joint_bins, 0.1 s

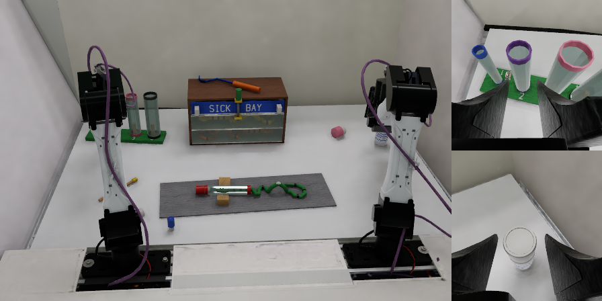R joints -13 109 55 43 16 4, 504 -465 116, 85 -48 -20, -49 -87 0, 66. L joints 12 111 62 38 7 2, 544 408 128, 97 10 -21, 10 -100 -1, 38. Camera -765 120 822, 83 -5 -55, -5 -100 0

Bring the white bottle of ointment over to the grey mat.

128 127 128 127 128 128 176 128 128 128 128 128 128 101
